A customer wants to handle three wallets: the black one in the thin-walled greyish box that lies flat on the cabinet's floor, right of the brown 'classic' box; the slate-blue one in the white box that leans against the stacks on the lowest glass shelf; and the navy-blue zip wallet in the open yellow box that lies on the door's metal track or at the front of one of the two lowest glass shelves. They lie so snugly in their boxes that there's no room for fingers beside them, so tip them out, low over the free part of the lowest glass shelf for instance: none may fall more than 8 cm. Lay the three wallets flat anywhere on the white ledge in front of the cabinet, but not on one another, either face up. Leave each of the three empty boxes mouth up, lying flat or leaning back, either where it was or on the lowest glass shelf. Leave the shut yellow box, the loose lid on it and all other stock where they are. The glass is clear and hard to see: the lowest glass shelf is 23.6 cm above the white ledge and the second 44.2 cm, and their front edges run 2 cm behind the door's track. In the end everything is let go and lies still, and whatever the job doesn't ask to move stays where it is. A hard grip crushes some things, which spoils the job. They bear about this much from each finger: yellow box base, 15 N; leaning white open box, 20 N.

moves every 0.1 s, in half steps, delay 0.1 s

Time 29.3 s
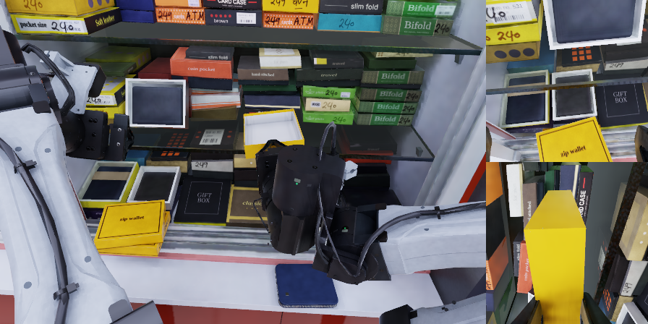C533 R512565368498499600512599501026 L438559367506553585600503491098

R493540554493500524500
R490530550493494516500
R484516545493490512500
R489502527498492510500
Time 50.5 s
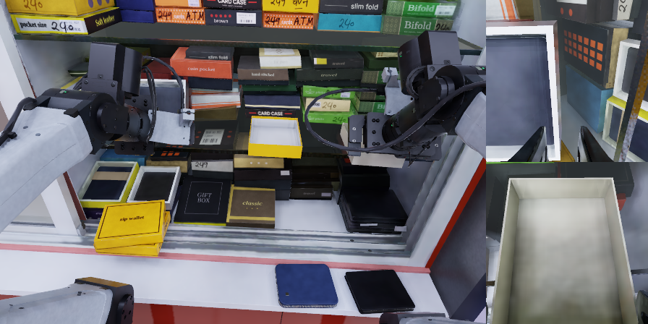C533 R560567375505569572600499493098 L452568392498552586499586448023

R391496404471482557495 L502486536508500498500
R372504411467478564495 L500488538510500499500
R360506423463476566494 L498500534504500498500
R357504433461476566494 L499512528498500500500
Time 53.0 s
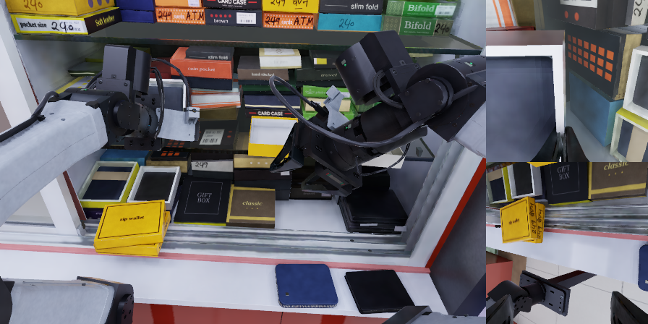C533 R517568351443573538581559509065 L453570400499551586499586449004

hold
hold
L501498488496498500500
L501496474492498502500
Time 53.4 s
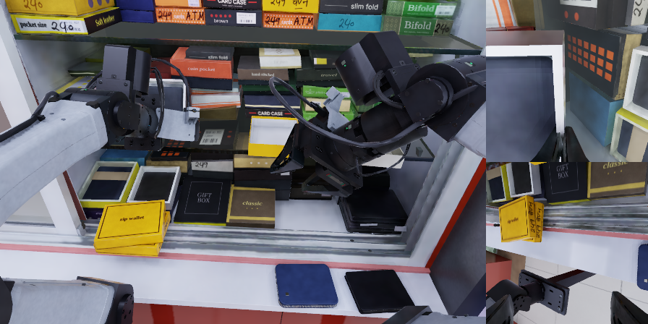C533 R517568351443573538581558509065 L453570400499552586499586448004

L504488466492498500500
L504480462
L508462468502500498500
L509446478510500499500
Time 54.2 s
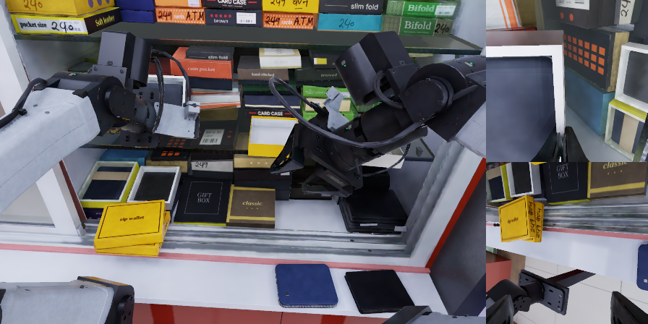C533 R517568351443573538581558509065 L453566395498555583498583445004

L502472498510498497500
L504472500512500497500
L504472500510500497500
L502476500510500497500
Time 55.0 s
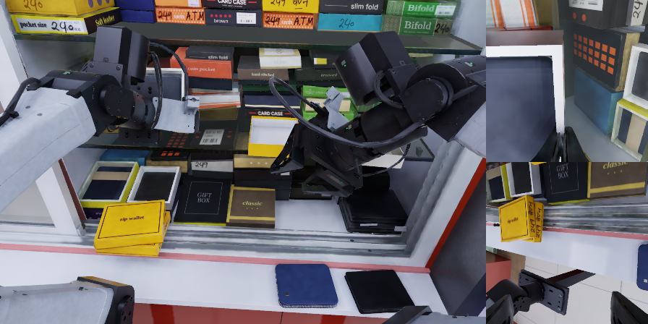C533 R517568351443573538581558509065 L454562394498551586499586449004

L500504500
L500506500
L500506500
L500506500
L500506500
L500506500
L500506500
L500506500
L504522468486504503500
L507538434474506509500
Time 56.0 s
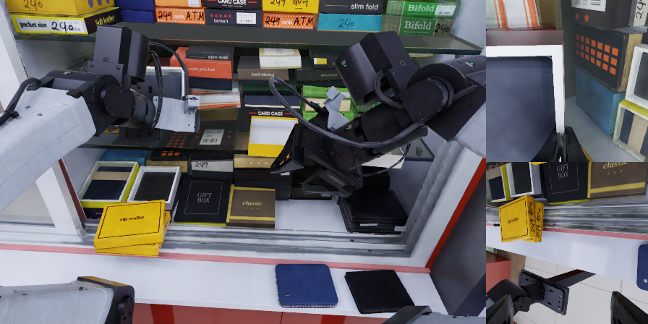C533 R517568351443573538581558509065 L454562394498551586499586449004

L527536409463518510500
L539524398458526508500
L559504395450538501500
L576496390442548495500
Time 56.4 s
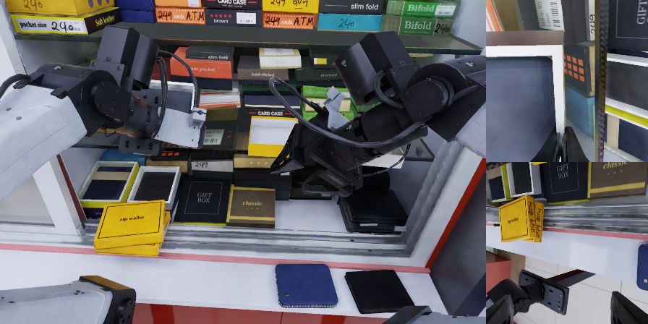C533 R517568351443573538581558509065 L460565383505562578490578439004

L580502380433546487500
L575514368425542484500
L561526359421530480500
L549528352419522476500
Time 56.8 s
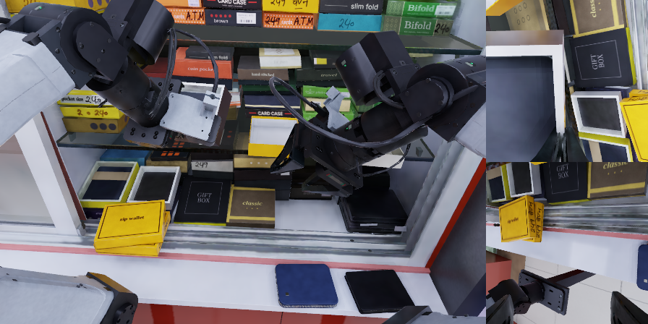C533 R517568351443573538581558509065 L473560370526577558478563426004

L545532364421510470500
L548534382426504464500
L560544413432498457500
L571552435436496451500
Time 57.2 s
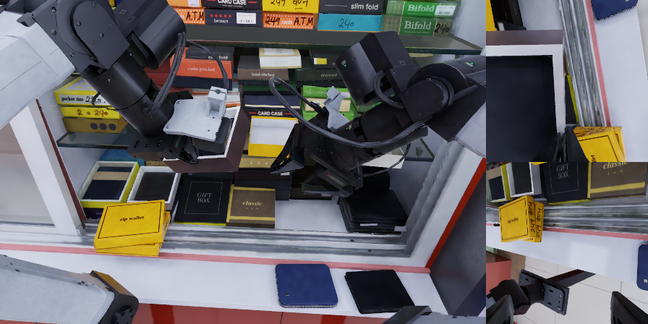C533 R517568351443573538581558509065 L481564355541586531481541411004

L582560458447498443500
L591556477459500434500
L591546489473506431500
L584530494485510431500
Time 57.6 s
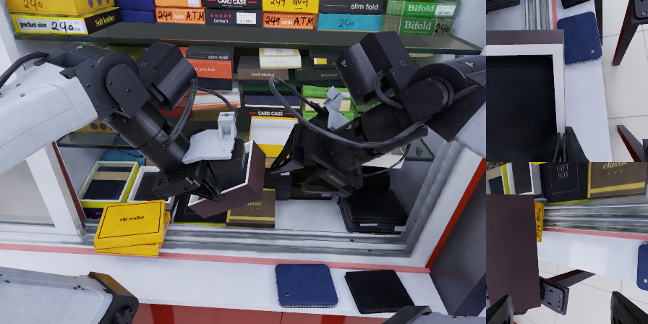C533 R517568351443573538581558509064 L491578349560580511490521403004

L565520489493512444500
L545518480492514456500
L523508485495510474500
L506502492497504490500
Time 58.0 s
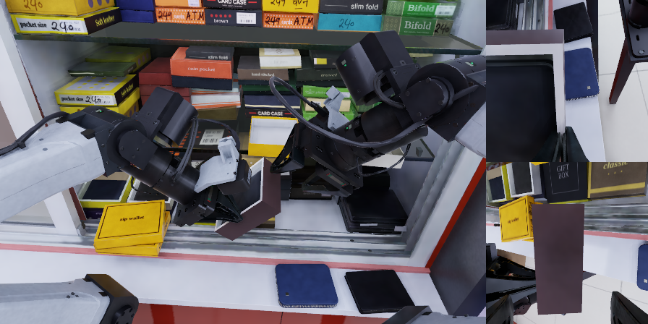C533 R517568351443573538581558509064 L498586348576565506492518402004

L500496494
L498496492
L498498492496502498500
L499498490494502498500
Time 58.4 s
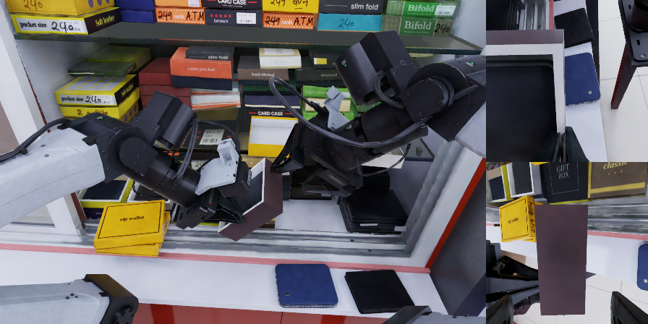C533 R517568351443573538581558509064 L499586348577563507493519402004

L499498490494502498500
L497500490494502498500
L499500490494502498500
L499500490494504498500
L499502490494504500500
L498502492
L500502496
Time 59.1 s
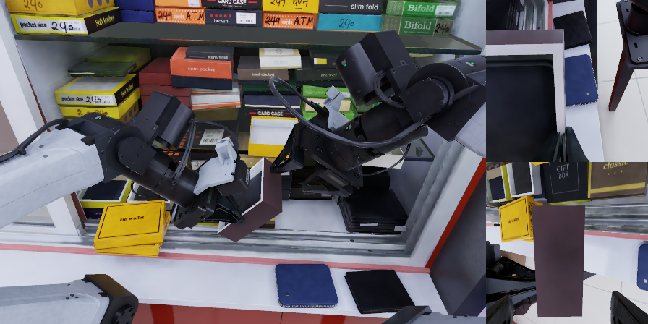C533 R517568351443573538581558509064 L499586348578562505493517402004

hold
hold
hold
hold
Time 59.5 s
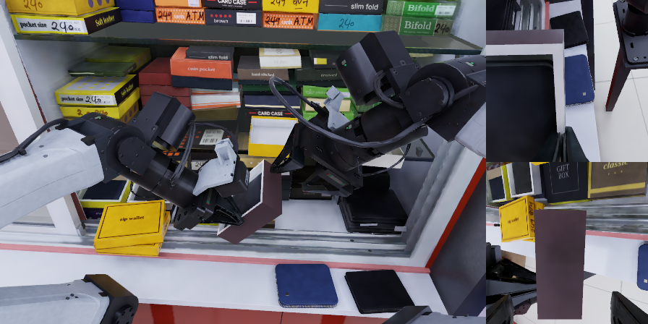C533 R517568351443573538581558509064 L499586347578562504492516402004

R490504507500504504500
R481508513500506506500
R473514519500506508500
R471526521498506506500
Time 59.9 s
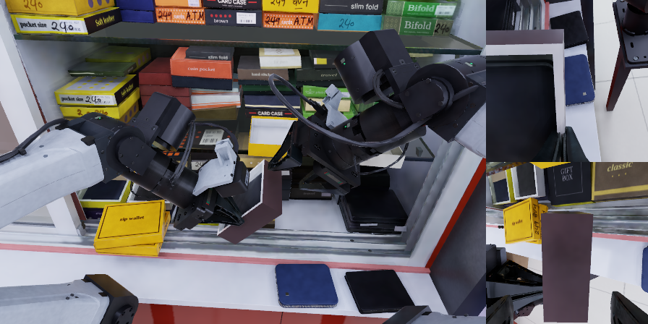C533 R516567352442571539580560509064 L499586347578562504492517402004

R471536523498506504495
R471540525498504502495
R477544517494502498494
R486546509492502494494
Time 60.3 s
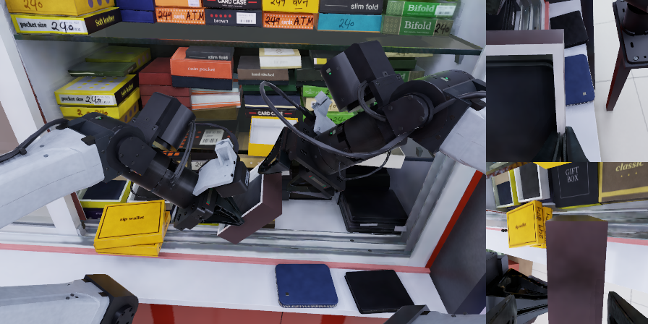C533 R512570354440570539578562508059 L499586347578562504492516402004

R492536504492502494494
R496530502494502496494
R496524502494502498494
R496522502496500498494
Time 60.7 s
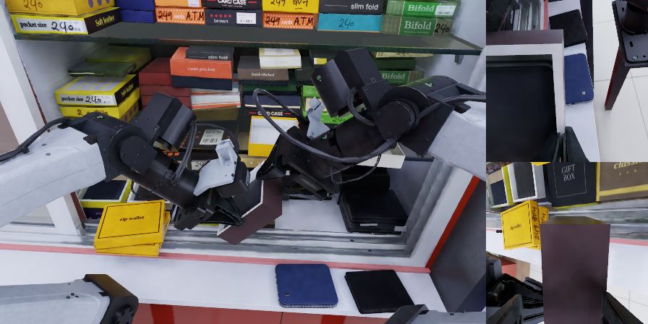C533 R511573354442572539579561507051 L499587347578563503492516402004

R496520500496500498494 L500496502
R496522500496500498494
R496518500496500498494 L502496500
R496514498496500498494 L504494502
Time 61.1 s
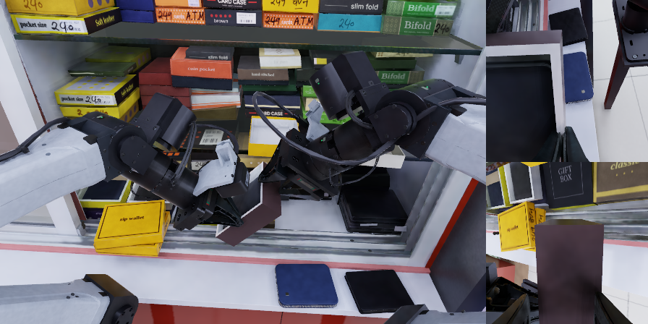C533 R511574355443572539580560506042 L498587347577564503492515401004

R496508498 L504492502504500496500
R496506496 L504492502504500496500
R496504496 L506492502504502494500
R496504494 L506492502504502494500
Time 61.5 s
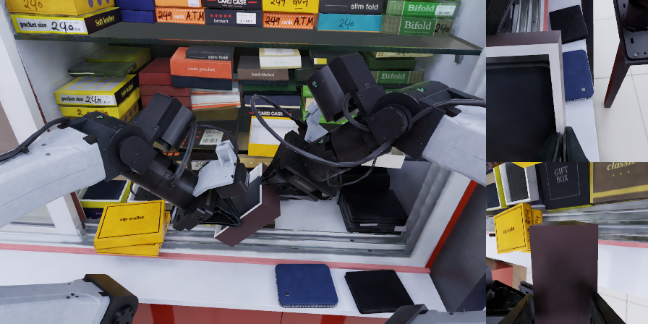C533 R511575356444573540581559505038 L498587347577564504492515401004

R496504494 L506492502504502494500
R496504494 L506492500504502494500
R496504494 L506492502
R498504494 L506494502
R498504494 L506496502
R498504494 L506496502
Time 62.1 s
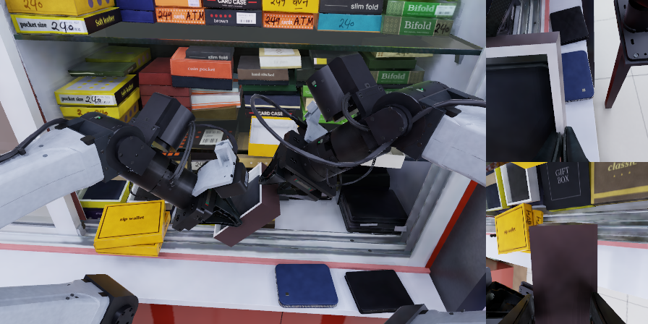C533 R511575356444573540580559506038 L498587347577564504493515401004

R498504494 L506496504
R498504494 L504494504
R498502494 L504494502
R498502494 L506494502
R498502494 L506494500
R498502494 L506494502
R498502494 L504494502
R498502494 L504494502
R507500486494496500525 L504494502
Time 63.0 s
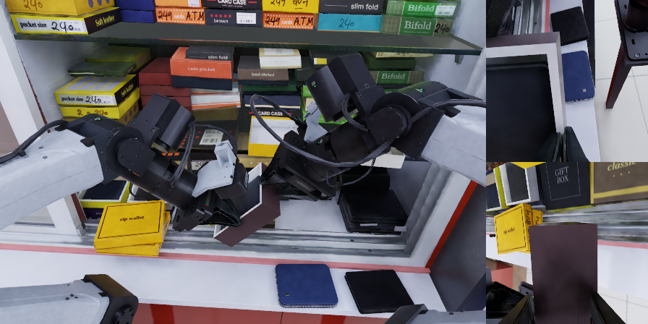C533 R511575356444573540581559505038 L498587347577563505493516402004

R517496477492496498525 L504496500
R521486479496498500513
R525472487 L496506496
R518466495506500504500 L490512496496498508500
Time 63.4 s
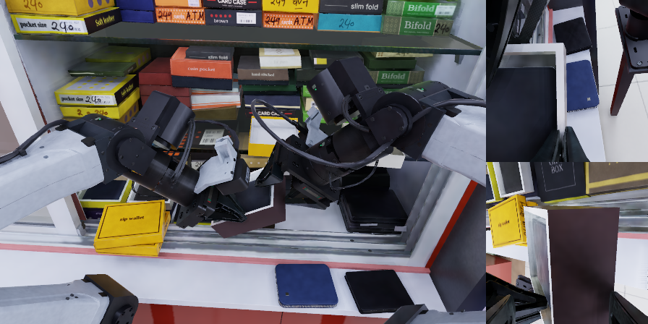C533 R512577353444575535581558504062 L500585348581559505491519402005

R514466501510500504500 L486516495493496512500
R510468506512500503500 L484520493491494514500
R511468511514502503500 L484522493489494513500
R511468515516504503500 L484522493489494513500
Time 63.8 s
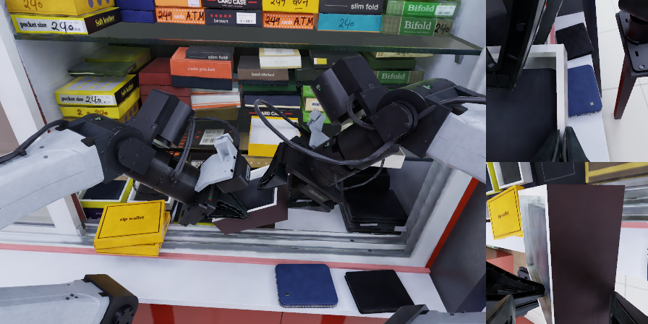C533 R512576351443576531580559503062 L501584348582558505491521403004

R513468519516506501500 L484520495491494512500
R511468519516506501500 L486522495491494512500
R511476519514506499500 L488522495492496510500
R511488515510506499500 L492516496494496508500
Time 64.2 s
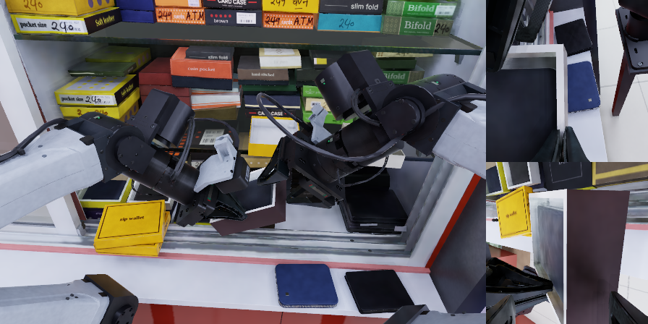C533 R512573351441574533579561506062 L500584348580560505491520402004

R507498510506504496500 L494512496494498506500
R506500508 L498506498
R502500506
hold
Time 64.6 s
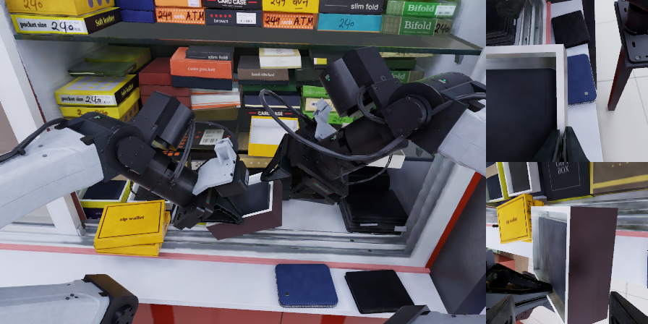C533 R513572352442573536580560506062 L499586347578562505492517402004

hold
hold
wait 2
R490496498501492520500
R480492497502482540500
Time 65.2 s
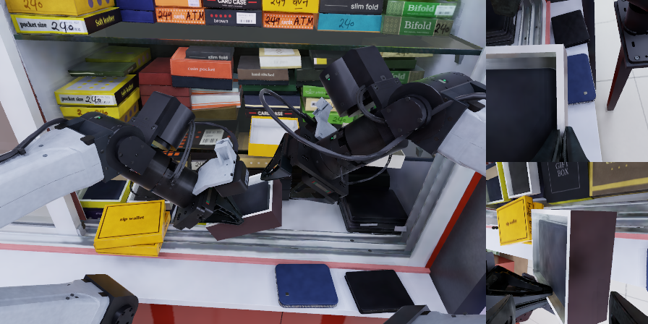C533 R514572353442573537580560506062 L499586347578563504492517402004

R488500493501480550500
R491504488501476554500
R495504484503478554500
R497506482503478552500
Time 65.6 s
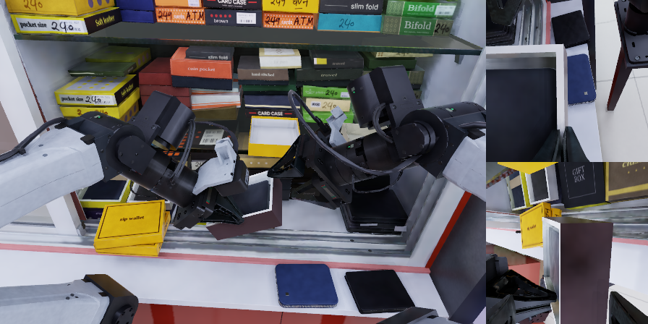C533 R516574355429559538566575507062 L499586347578562505492517402004

R499510480500480546500
R501516482496484538500
R501516484495490522500
R499516486494494510500
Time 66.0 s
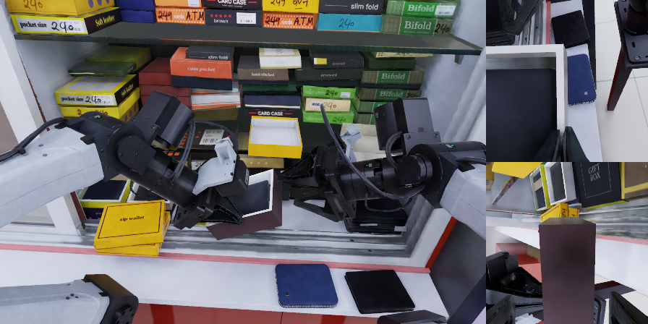C533 R519577355418545536550586507062 L499586347578562505492517402004

R497506486496494504500
R495508488496494504500
R495508486496494504500
R493508486496494504500
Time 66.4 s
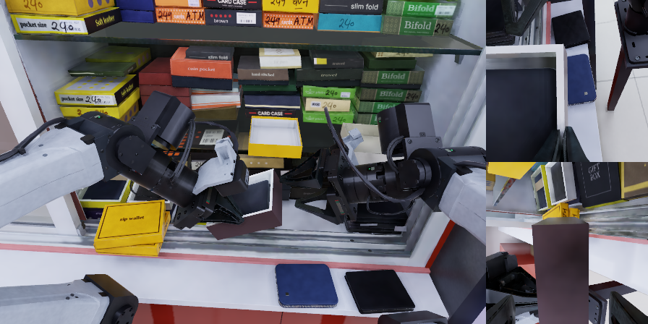C533 R519578355418544536549587507062 L499586347578562505492517402004

R493508486496494504500
R493508486496494504500
R495508488496496504500
R496506492496496502500
R498504494
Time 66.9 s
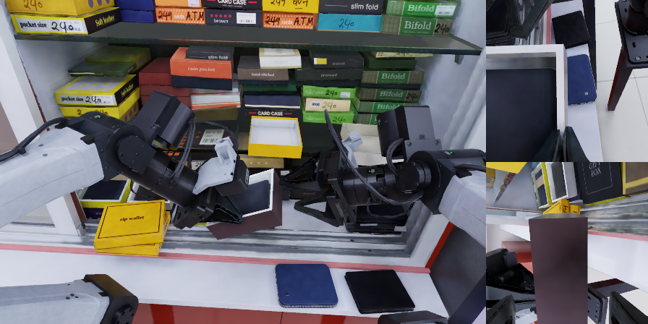C533 R519579354417543535548587507062 L499586347578562505492517402004

R498502496
hold
hold
hold
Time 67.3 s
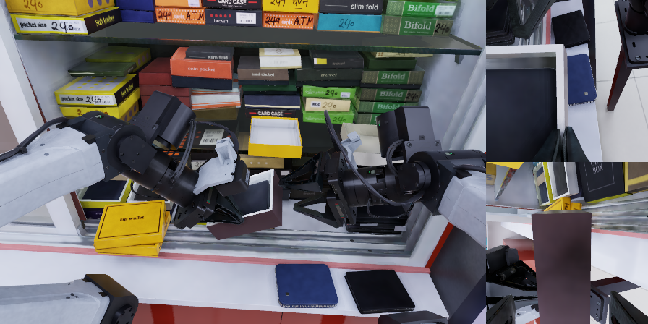C533 R519579354416543534548588507062 L499586348578563504492517402004

hold
hold
hold
hold
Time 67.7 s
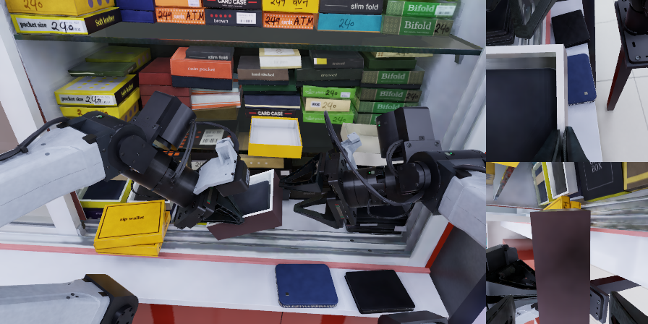C533 R519579353416543534548588507062 L499586348578563504492517402004

R491500512502502500500
R483502521506504500500
R477504527506504500500
R478508531506508500500
R483514525500508500500
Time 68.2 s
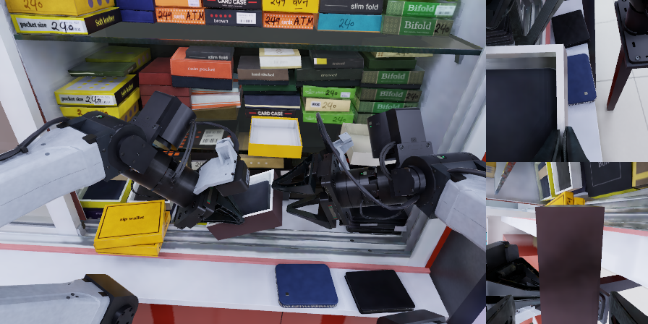C533 R515579353415542531547588510062 L499586348578563504492517402004

R485520513496506498500
R493514512496506498500
R499504512498508500500
R503500514500508500500
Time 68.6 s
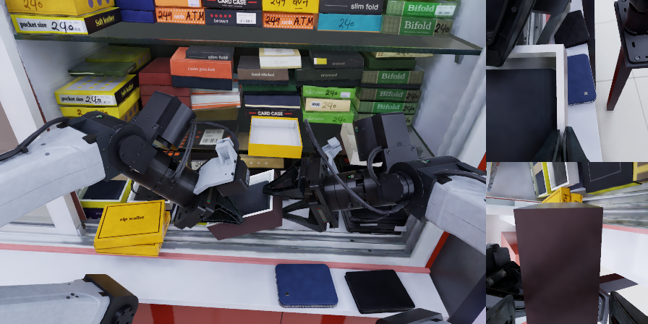C533 R512582354415544529548587507062 L499586347578563504492517402004

R503500512500508500500
R503502512502506500495
R503500512502506500495
R503500510502506500494
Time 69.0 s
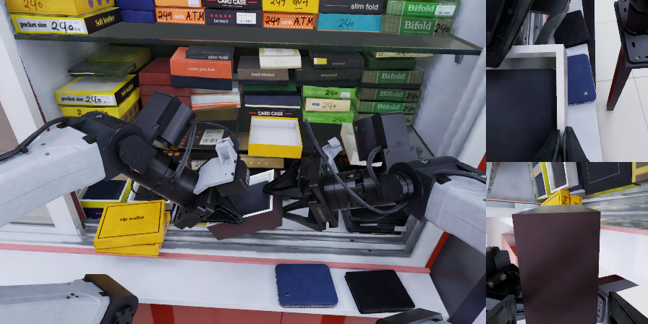C533 R512582354415544530548588507059 L499586347578563504492517402004

R502500508500504500494
R502500504500502500494
R502500502500502500494
R502500502500500500494
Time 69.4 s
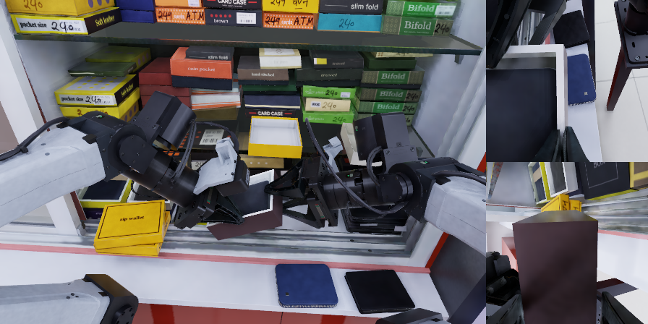C533 R513582355416544532548588506051 L499586347578563504492517402004

R500502500500500500494
R500500498500500500494
R498500498500500500494
R500500500500500500494
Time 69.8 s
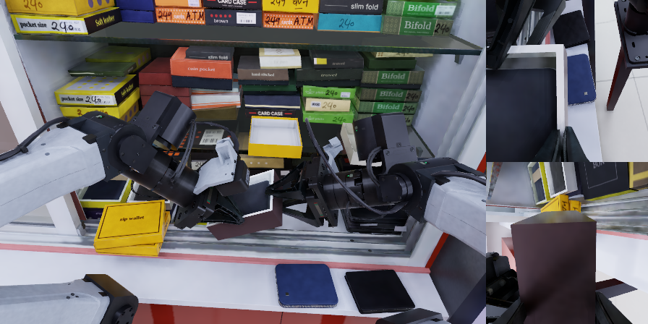C533 R513583356416544532548588506042 L499586347578563504492517402004

hold
hold
hold
R500500498500500500507
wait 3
L500500500502500500515
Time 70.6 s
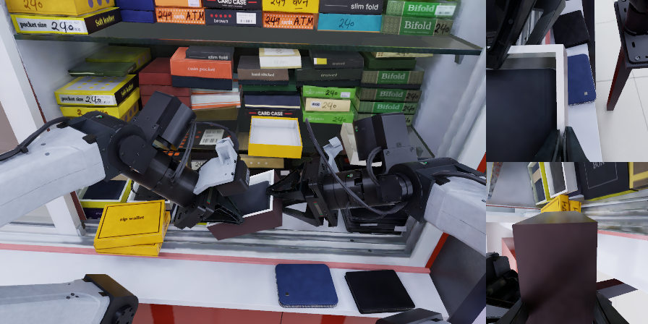C533 R513583356416544532548588506040 L499586347578563504492517402004

L500500500502500500515
L498502500500500500509
R498494500 L498506498
R498494500 L498508498
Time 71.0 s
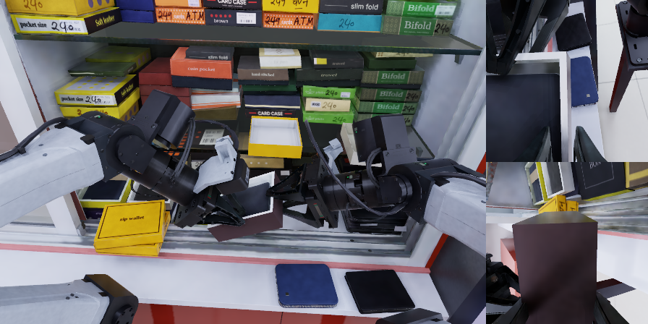C533 R513583356417545532549587505040 L499585348579561505492518402018

R498492500 L498508498
R498494500 L494510494496500504500
R498494500 L493514490494502506500
R498494500 L477504477490504505500
R498494500 L462494468488508505500
R498494500 L451474474488502501500
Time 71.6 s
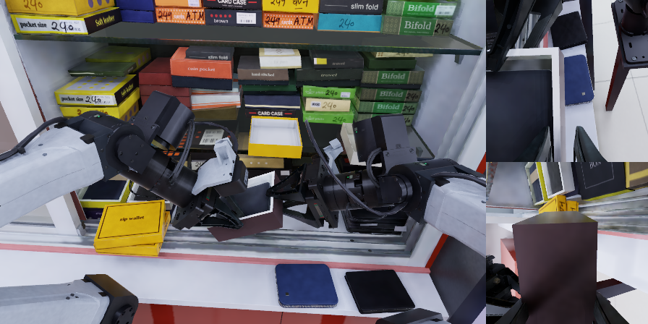C533 R513583356417545533548587505040 L498585346578563503491516402018

R498494500 L447464477488496499500
R502498500500500498500 L446464493490480498500
R504504498498502496500 L446466507492468498500
R513524487489508479500 L441468521492450496500
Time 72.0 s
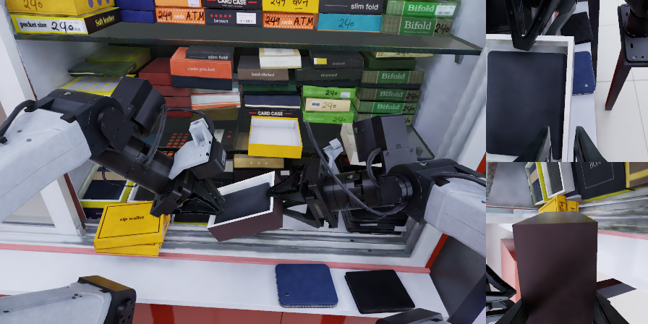C533 R513583355417545532549587505040 L489579348578562510501514401018

R523544477482512465500 L438468533490436496500
R528552463479512447500 L430468537488426493500
R534554456479510437500 L426470540486420491500
R536552454480506425500 L416472546486416491500
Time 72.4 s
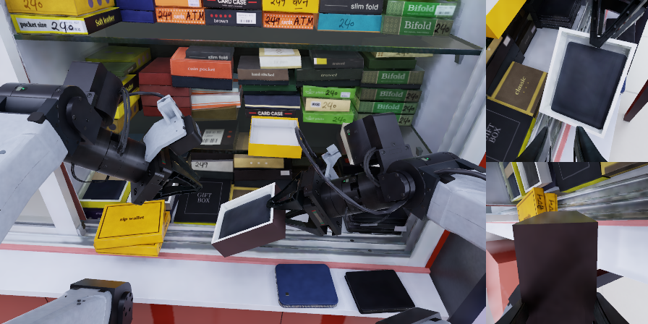C533 R514587351425558530561580498040 L479571354573558537534515407018

R542552458480506415500 L410476546488414491500
R541550474484506411500 L402474543490414492500
R545548488489508407500 L398472539494414492500
R544544504497512410500 L392470535496414492500
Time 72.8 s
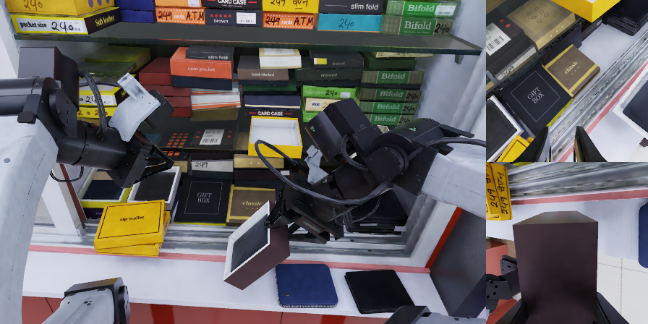C533 R513591344448583522585553497040 L465566361554556564572510431018

R541534514502512412500 L388470530498414492500
R529524521506512418500 L391472525498418492500
R519520523508512420500 L395472519500424492500
R503522512504508428500 L413476512502440494500
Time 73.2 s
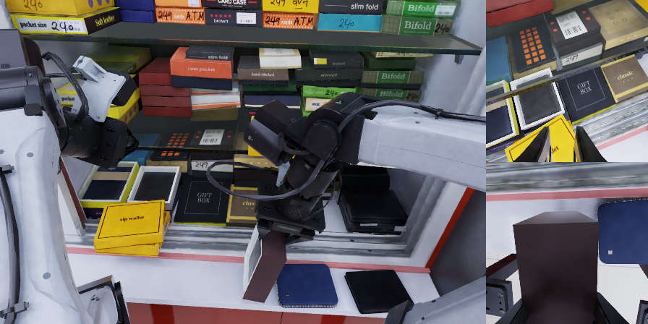C533 R511595345483596520598518497040 L449561365526554580594505466018

R494524500497506434500 L429478508504454498500
R496520500497506438500 L456488506502472500500
R500514502499504440500 L472494507500484502500
R504508504503504442500 L480498505500490502500
